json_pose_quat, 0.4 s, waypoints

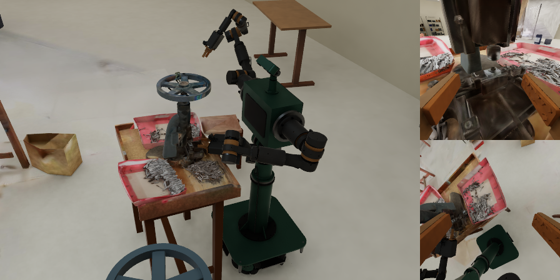R 183 -491 426, 58 -1 -81, -51 -78 -36, 72. L 349 -91 97, 81 -58 -11, -58 -81 0, 55. Camera 872 1473 1243, -28 -78 -56, -94 34 0
{"right": {"position": [0.183, -0.491, 0.426], "rotation": [0.097, -0.898, 0.317, -0.290], "gripper": 0.072}, "left": {"position": [0.349, -0.091, 0.097], "rotation": [0.206, 0.708, -0.227, 0.636], "gripper": 0.055}}

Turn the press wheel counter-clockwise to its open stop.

{"right": {"rotation": [0.097, -0.898, 0.317, -0.289]}, "left": {"position": [0.324, -0.055, 0.116], "rotation": [0.243, 0.691, -0.265, 0.628], "gripper": 0.054}}
